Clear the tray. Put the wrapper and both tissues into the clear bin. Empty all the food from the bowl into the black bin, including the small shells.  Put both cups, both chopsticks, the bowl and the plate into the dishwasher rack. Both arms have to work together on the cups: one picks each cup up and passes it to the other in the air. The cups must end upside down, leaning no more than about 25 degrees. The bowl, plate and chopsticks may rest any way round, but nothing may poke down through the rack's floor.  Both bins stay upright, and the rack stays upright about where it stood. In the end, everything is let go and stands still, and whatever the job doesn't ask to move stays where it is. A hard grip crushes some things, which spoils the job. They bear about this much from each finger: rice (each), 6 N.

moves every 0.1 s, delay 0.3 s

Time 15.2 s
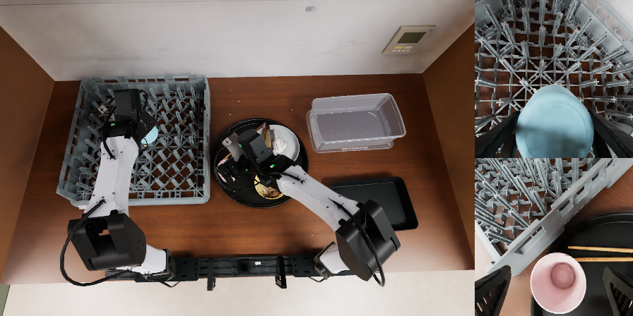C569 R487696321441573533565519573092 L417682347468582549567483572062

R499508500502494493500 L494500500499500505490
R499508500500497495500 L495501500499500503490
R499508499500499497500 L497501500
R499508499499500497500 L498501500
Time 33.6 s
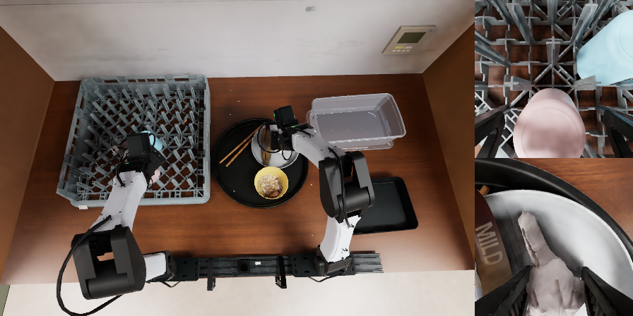C569 R539727351501594533600501493050 L415705324462585538569498573092

R532403532516490503490 L572465530496548512500
R545415531515491501490 L581476528495550511500
R553428530514491499490 L586486526494550510500
R563449528511493498490 L588495523495549509500
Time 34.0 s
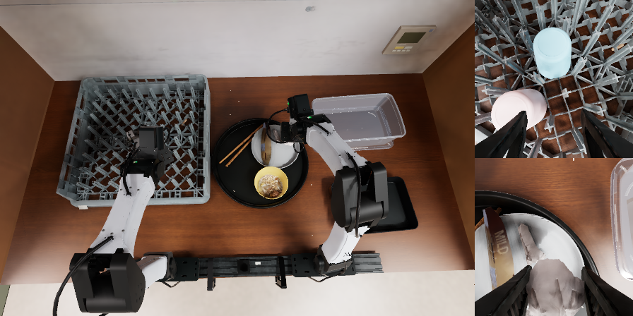C569 R547709354499593538600503496050 L432693329470581550589505546050

R568464528510494498490 L589499522496548507500
R567494526505493498490 L587508522496546505500
R564522523500492498490 L586515524496544503500
R550545519496489499490 L577531522493539500500
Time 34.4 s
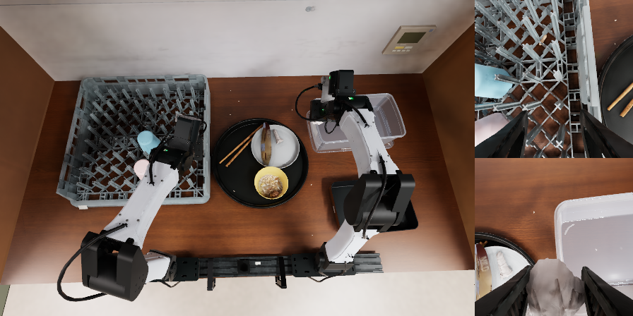C569 R570689365501587549600501496050 L460691336489583555598517494049

R540552518496487500490 L569542521490535497500
R521550513496488502490 L551547517488527493500
R508546508496490503490 L539546515487520490500
R497534505497492503490 L526527510491513490500
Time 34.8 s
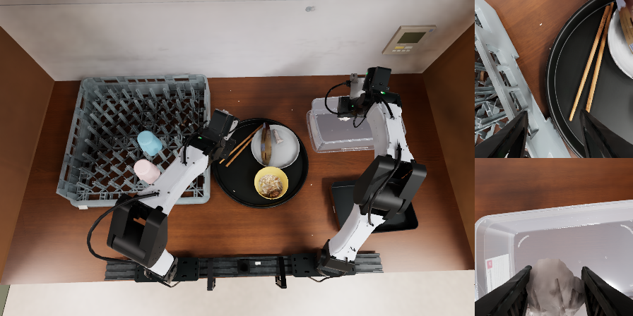C569 R594699371503589546600498497050 L486701342508587549586519452049

R493525505498494503490 L519510508495509491500
R494511506500495503490 L511495508499505492500
R495502507502496502490 L507490510501503494500
R495495507503497502490 L504491508501501495500
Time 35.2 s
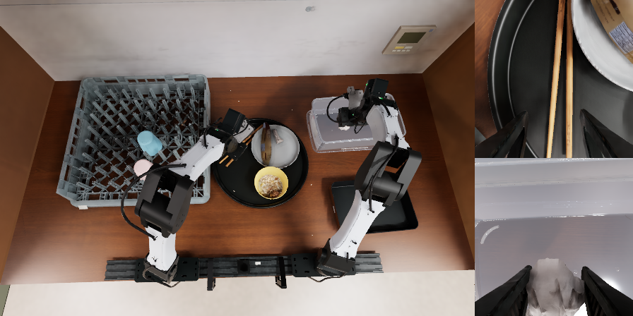C569 R599717370498593537600501504050 L497719343519593532575508435049

R495492506504497502490 L503492508501501496500
R495492506504498502518 L502493508501500496500
R495493506503498502518 L502493508501500496500
R495493505503498502515 L502494506501500497500
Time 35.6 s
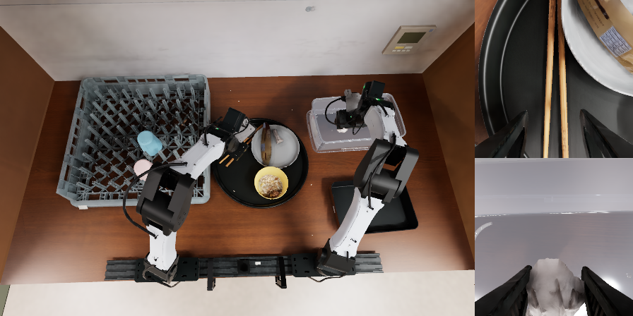C569 R599721370497594535600501505050 L498719343522593531574505433049

R495493506503498502500 L502496503
R496494505503498502500 L502498501
R497494504503498501500
R498495503
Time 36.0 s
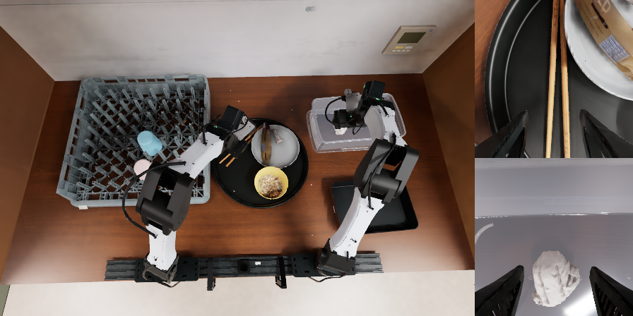C569 R599721371496593536600502505066 L499717345524592532574504433049

R499496501
R500497500
R500497500
R500497500
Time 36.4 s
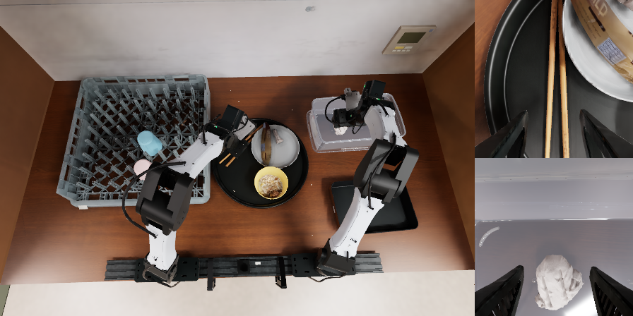C569 R598720372494593537600503507066 L499717345525591532574503433049

R500497500
R500497499
R500497499
R500498499
R500498499
R500498499
R500498499
R500498499
R500498499
R500498499
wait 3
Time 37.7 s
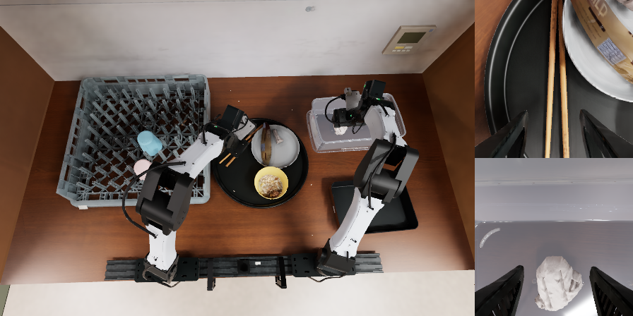C569 R598720372494592538600503507066 L499717345525591532574503433049

R500501499
hold
R500493500501500499500 L496501500497501502473
R501485501502500499500 L493502500495502504473
R499463502507501498500 L488503500493503507487
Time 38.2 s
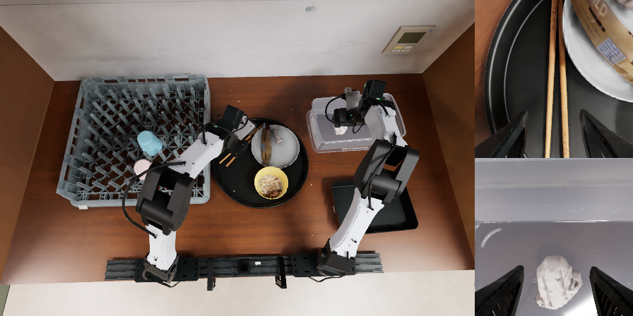C569 R598719372494592538600503507066 L499717345525591532574503433049

R498445503511502498500 L485506500491504509500
R484430499513503499500 L488507500493503508500
R472426497514504501500 L492507501496502505500
R448441494510502502475 L494516497496502504500
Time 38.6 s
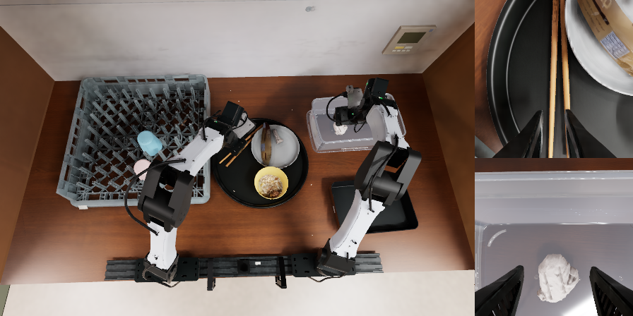C569 R598713372495591542600502508066 L497717345522594525573502431022

R430458493507499503475 L494524494494501504500
R419484491502495503488 L493531492492501505500
R417501489498494503500 L493532491492500505500
R420520488495495502500 L494523493494500504500
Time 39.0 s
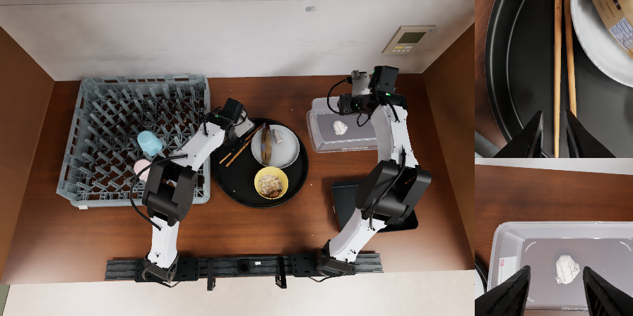C569 R587688371496583556600499509048 L496719345518596520571502429022

R424532488493496501500 L495515495496500503500
R435550488490500500500 L496507497497500502500
R444563489489503499500 L496505497
R461575491487507498500 L497503497
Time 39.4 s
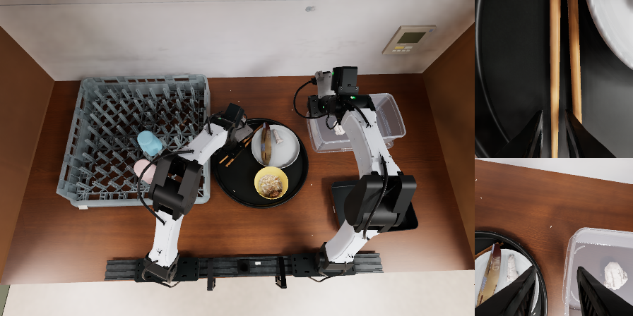C569 R558687368487583555598502521042 L494728343514598514570500429022

R472585490484510497500 L496504497
R487569492487510497500 L496504497
R495547496491509498500 L496504497
R500527500495506498500 L497504498499500501478
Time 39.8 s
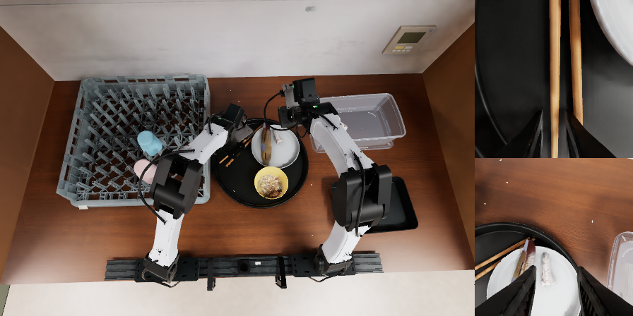C569 R539697365484585550597503525042 L494728343514598513570499429022

R500521501496505498500 L497504498499500501478
R500520501497503498500 L498504497499500501495
R499520501497503498500 L499504497499500501495
R499521501496502498500 L499504497499500500495
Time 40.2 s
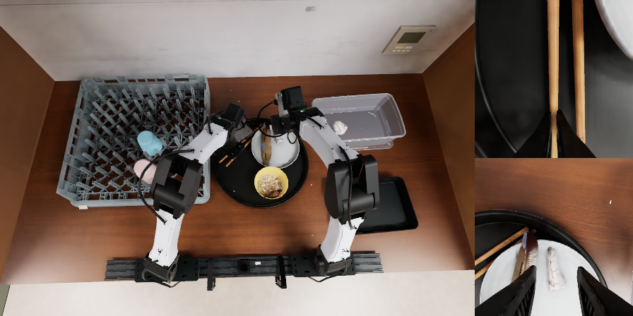C569 R536710362488590543598504518042 L494729343513598513570500429006

R499521500496502498500 L499504497
R499517500497502499500 L499504497
R499507502 L499504497
R499500503 L498504497
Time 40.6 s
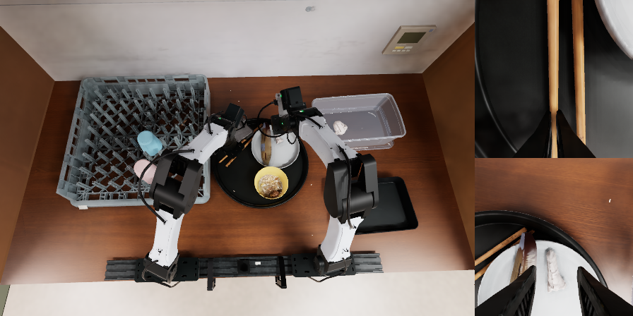C569 R536712362490590542599504517042 L494729343513598513570500429006

R499500502 L498504497
R499499502 L498503497
R499499502 L498503497
R499498502 L498504497
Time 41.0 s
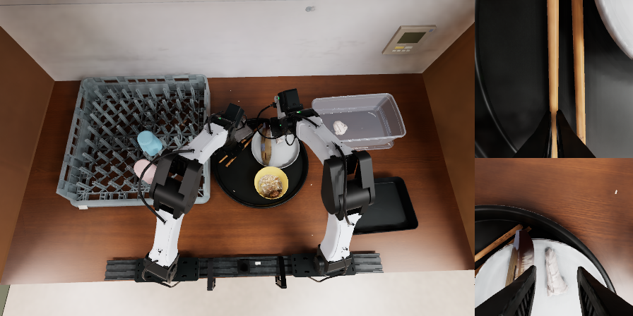C569 R536715362491591540599503515042 L494729343513598513570500429006

R499498502 L499503497
R499498502 L498503497
R500498501 L498503497
L498503497
L498504497
R500501500500496500500 L497501500
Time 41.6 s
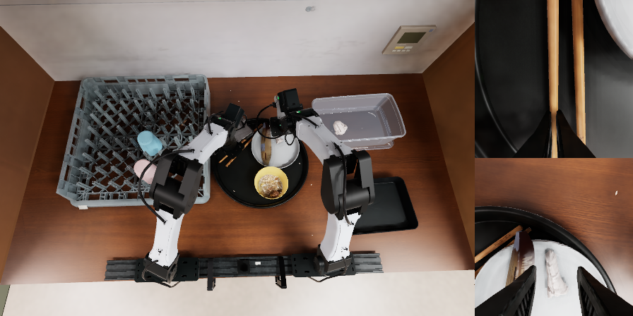C569 R536715362491591540599503515042 L494729343513598513570500429006

R500502499500493499500 L496498503500499500495
R500511496498488498500 L494489510502498499495
R501518494496485498500 L492480516504497498495
R502529491493487498500 L492468518505490497495
R502535488491490498500 L495455521506482496495
R504534488491493499500 L497441518507471494495
R505529489492496499500 L498428518509462492495
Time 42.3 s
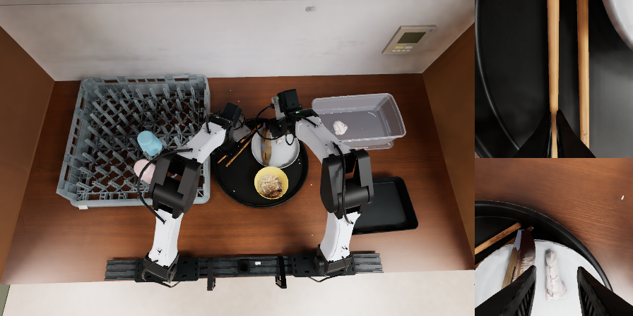C569 R535718362490592539597501524041 L492728343514598511571498429006

R505520492494497500500 L492413512509453490495
R505513493496498500500 L488403508510449488495
R505510494497498500500 L472406498509451489495
R505510494497499500500 L460414490508455491495
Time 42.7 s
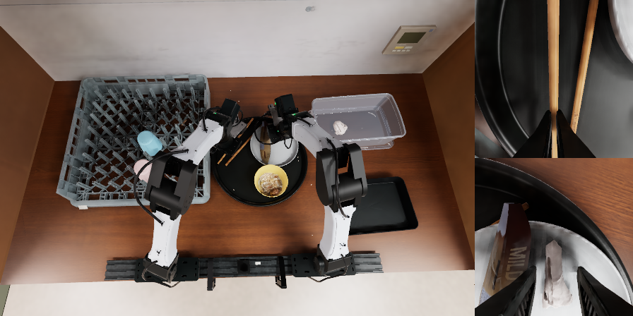C569 R535727360490594531596501529041 L490721343512599511586495448006

R505510494497499500500 L442437482505466496495
R505510494496499500500 L432461475501475502495
R506510494496499500500 L430488471497488506495
R505510494497499501500 L434503472496498509495
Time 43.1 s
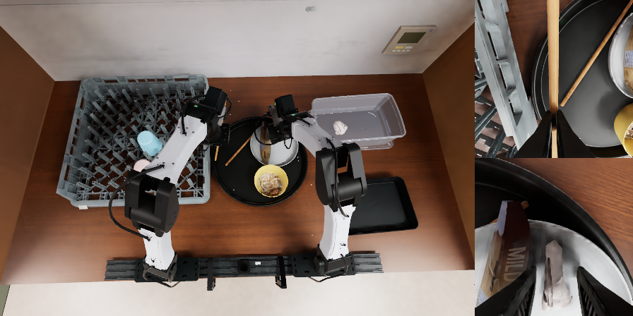C569 R535727360490595531595501530041 L482701342511598518599491488006

R505510494497499500460 L452504478497505508495
R505510493497499500460 L468498485499508507495
R503509492496499500478 L486490493503508504495
R503509492496500500478 L495485496504506502495
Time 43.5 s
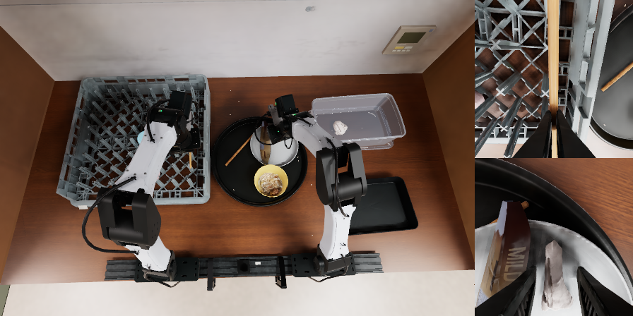C569 R535727360488594531595502530032 L456699333502599513599497510006

R503509492497500499478 L498482499505503501495
R503509492497500499490 L499481501506502501495
R504509492496500499490 L499481501506501501495
R503509492496500499490 L499481501506501501495
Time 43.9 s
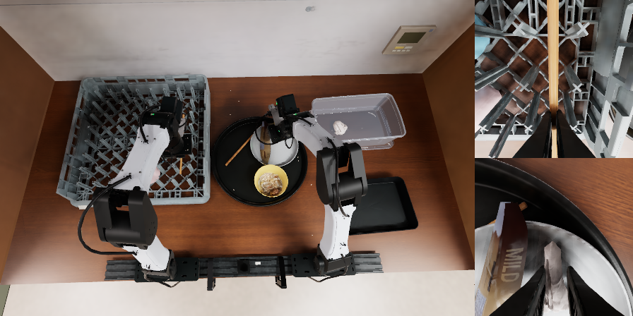C569 R535727360488594531595502531022 L450702330499600508600500505006

R503509493497500499490 L500484501505501501495
R503508493497500499490 L500491500
R503508493497500500490 L501497500
R503508493497501500490
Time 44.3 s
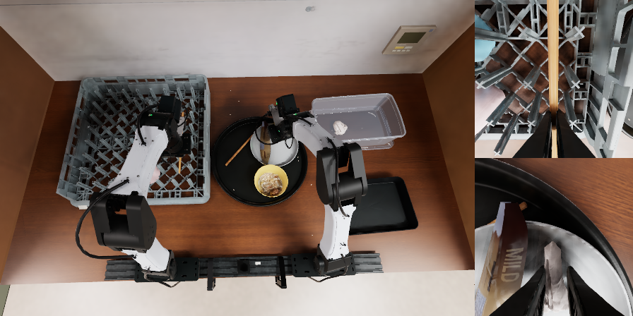C569 R535727360488594531595502531022 L450699330499599512600501504006

R503508493497501499490
R503508493497501499490
R503508493497501499490
R504503493498501500490 L500502501
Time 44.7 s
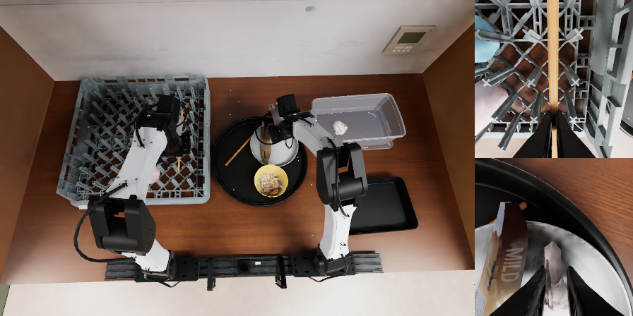C569 R535727360488594531595502531022 L450698330498599513600501504006

R504498492499501500490 L500506501499499499495
R507482492502501500490 L500515499497499499495
R511466492506501501490 L500524499495499499495
R517442498510502500490 L501534497491500499495
R521419506513502500490 L501541495488500499495
R529399518519503500490 L501541495487500499495
R535389526523504500490 L501537495489499498495
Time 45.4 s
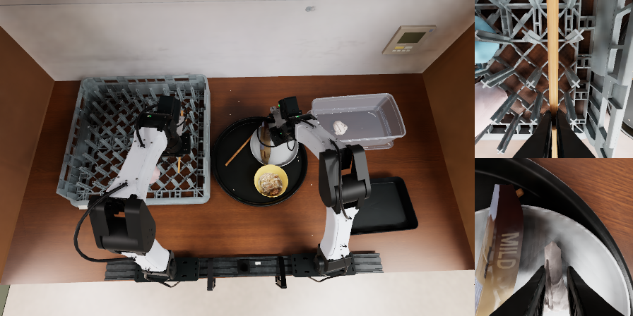C569 R538727357488595529595502530022 L450699331498599513600501504006

R546392531524506499490 L501528497492499498495
R555400529522507498490 L501521497494499498495
R565419526519508498490 L500516498495499498495
R571433524516508498490 L500515498496499498495
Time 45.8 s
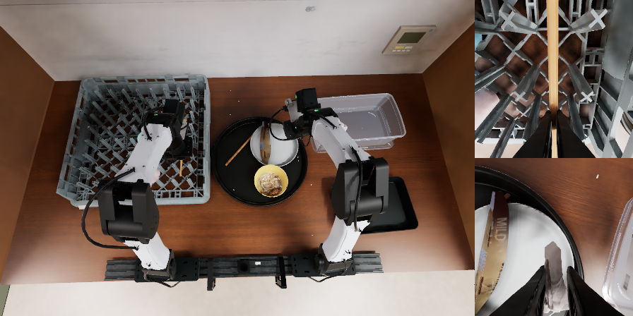C569 R546712356490594533596501527022 L449707330497600504600502503006

R573453522513508498490 L500514499496499498518
R571469523511506499490 L501513498496499498518
R565496522506503501490 L501512499497500498513
R560516523503501502490 L501510499497500498500
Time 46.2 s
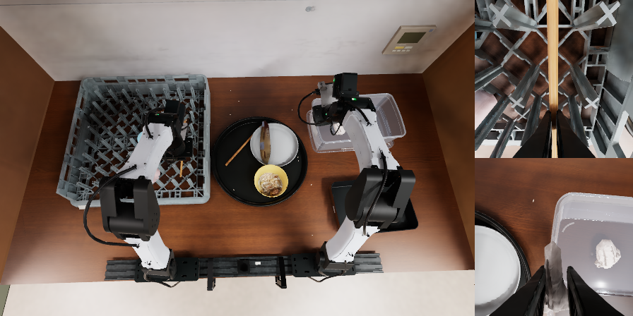C569 R572694363498589545599495513022 L449710329497600501600503503008

R546525522501499503490 L501501499497500498500
R534525522502497503490 L502490499
R516520519502496503490 L502476502
R506517516502496502490 L502464507
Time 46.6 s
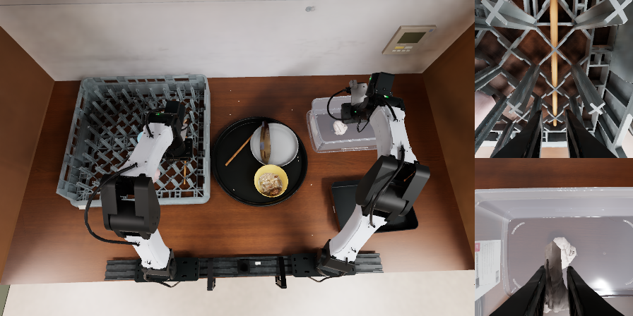C569 R597702366501590543600497504022 L449711329497600499600503503023

R500506515503497501490 L502457509504499499500
R499498516504498501490 L503455509505499499500
R501486517507498500490 L503464509505499499500
R501484515506499499490 L503473508505500498500
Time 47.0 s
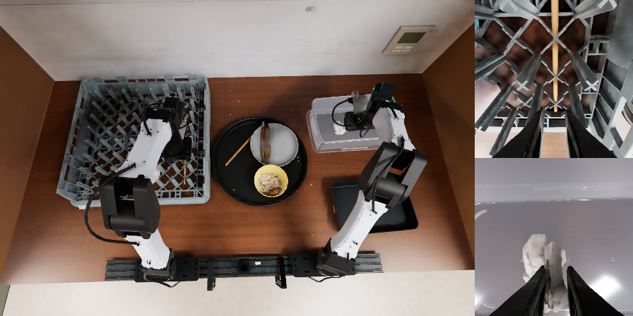C569 R603719366495594534600503505022 L449705327497600495600503503023

R500484513506499499490 L503482506504500498500
R501484514506499499490 L503487505504500498500
R501484513506499499518 L503489505504499499500
R501483513506499499518 L502490504503499499500
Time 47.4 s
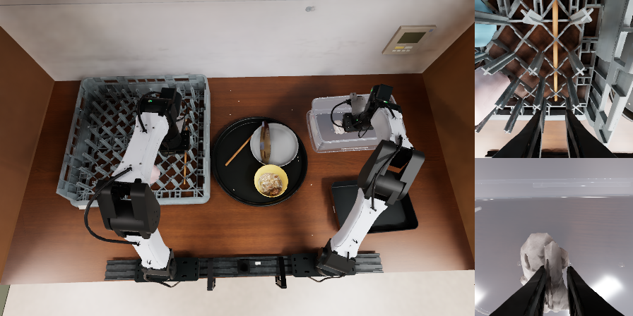C569 R603722367494594533600505506022 L449697328497600496600503503023

R500485511505499499514 L502490504503499499500
R500487509505499499500 L502490504503500499500
R499490507503500499500 L502492504503500499500
R499492503 L502494502
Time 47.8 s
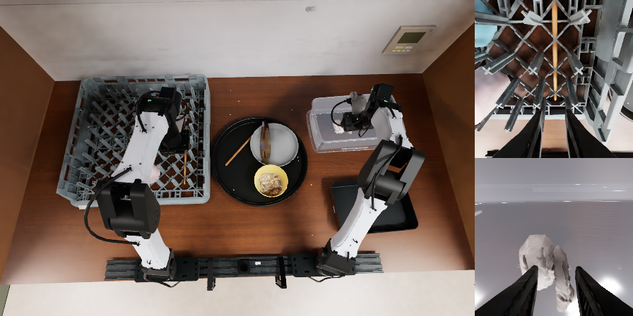C569 R603721368494594535600504507038 L449696329498600496600503503023

R500493502 L502495501
R500496499 L501496500
R500497499 L501496500
R500497499 L501497500
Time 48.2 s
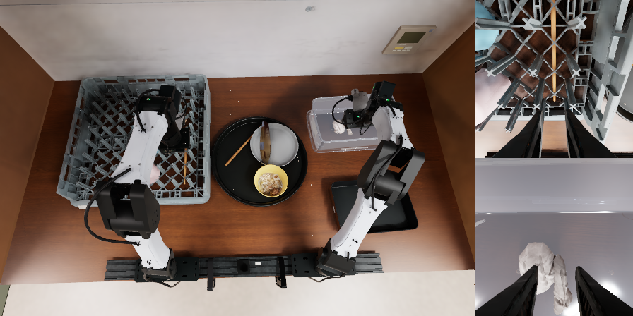C569 R604719370495592538600503507038 L449695330498600498600502503023

R499497499
R500497500
R500497500
R500497500
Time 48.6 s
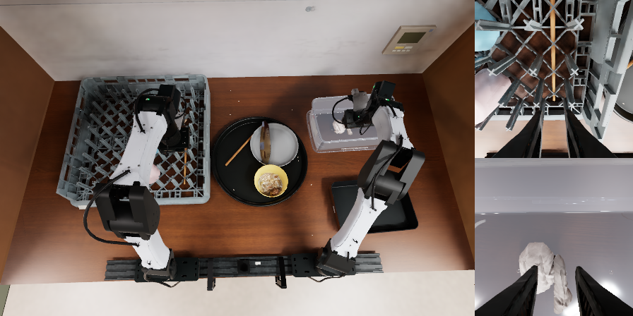C569 R604719370494593538600503507038 L449694330499600499600502503023

R500497500
R500497500
R500497500
R500497500
R500497500
R500497500
R500497500
R500497500
R500497500
R500497500
R500498500
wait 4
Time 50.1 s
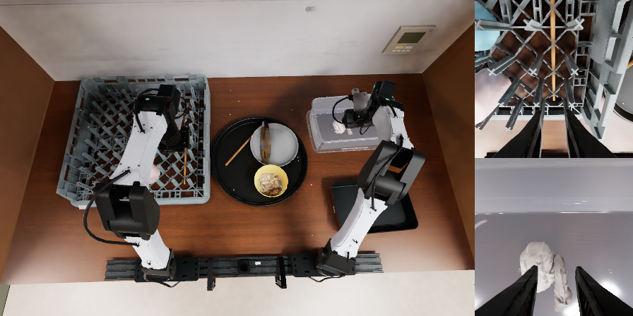C569 R604718370495592538600503507038 L449694330499600499600502504023

R500494501502500500500
R500488501503500499500
R498470502506500498500
R495457502508501498500
R481447499508503498500
R467445495506504500500
R449455492503504502500
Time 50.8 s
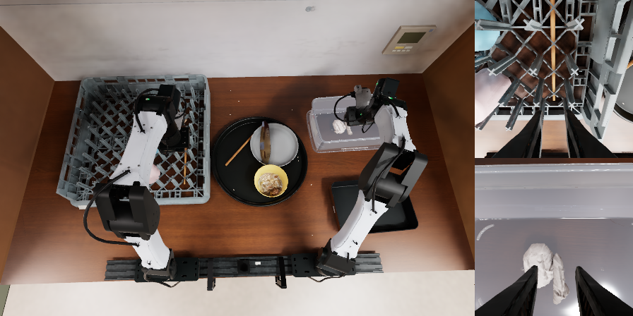C569 R604711371496591542600501507038 L449694330499600499600502504023

R439465491501504503500
R431483489498503503512
R428496488495503504512
R427512488493502504506
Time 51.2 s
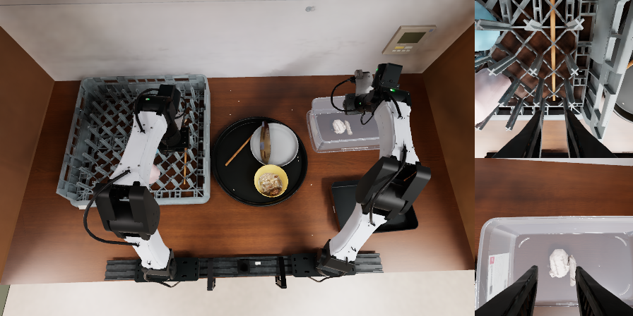C569 R591689371498586552600499506038 L449694330499600499600502504023

R428522488492502504500
R431534487490502503500
R433541487489503502500
R438555487487504501500
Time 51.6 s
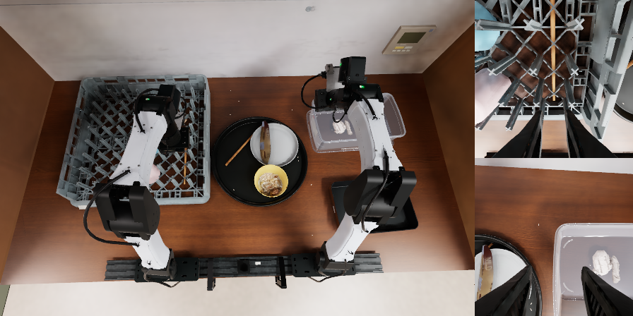C569 R564683369493586550600503509050 L449694330499600499600502504023

R442571487484506500500
R450586488483508498500
R457590489484509497500
R472574491487509496500
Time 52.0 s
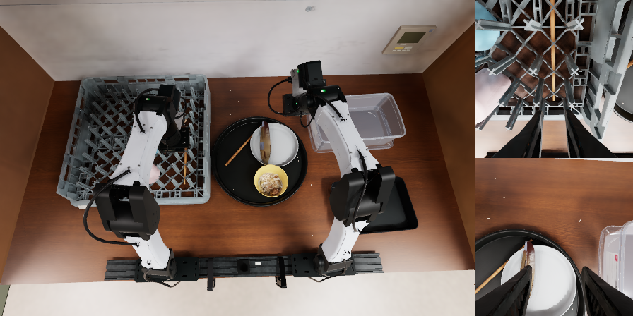C569 R539688366489588546599507511050 L449694330499600499600502504023

R484560493490509496500
R497542497494507497500
R502531499496505497500
R504527499496503497500
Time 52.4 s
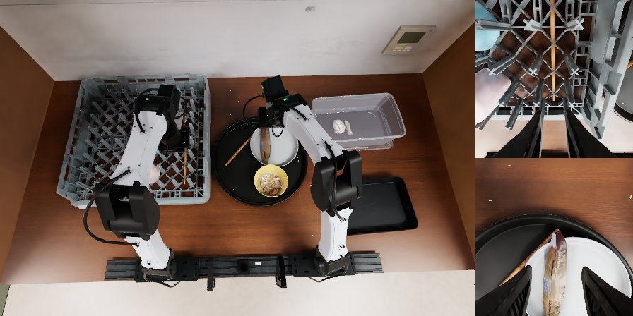C569 R523707363491593535600507506050 L449694330499600499600502504023

R504528497495502497500
R504528497495501497500
R504528497495501497500
R503525497495500497500
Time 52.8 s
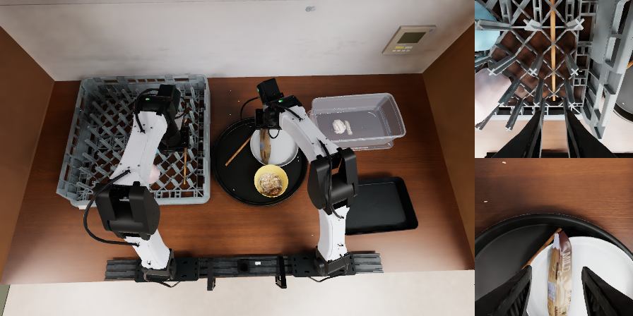C569 R522709363492593535600508501050 L449694330499600499600502504023

R503518497496500498500
R501508499
hold
hold
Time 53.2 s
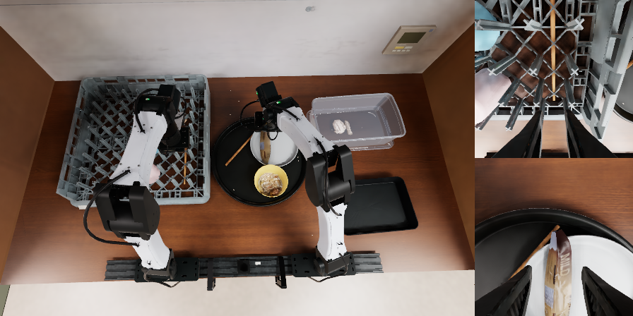C569 R523715363495595531600506500050 L449694330499600499600502504023

hold
R501499498
R501498496
R501499493500499499500
R500496494
R500501495500499499500
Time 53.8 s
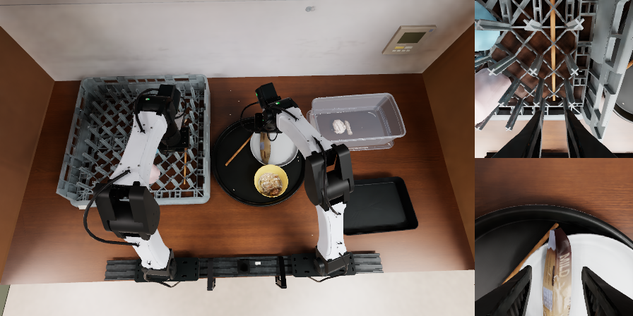C569 R523716362495595530600505500050 L449694330499600499600502504023

R499507496498498499500
R498514496497498499500
R499525494495498498500
R499526494494499498500
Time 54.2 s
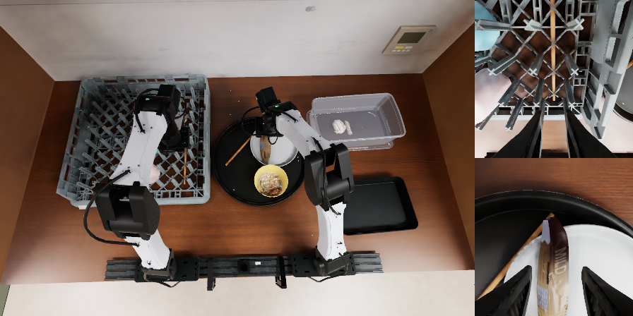C569 R524720360497596527600503500050 L449694330499600499600502504023

R499521494495499498500
R498509496497499499500
R498502498
R497502498
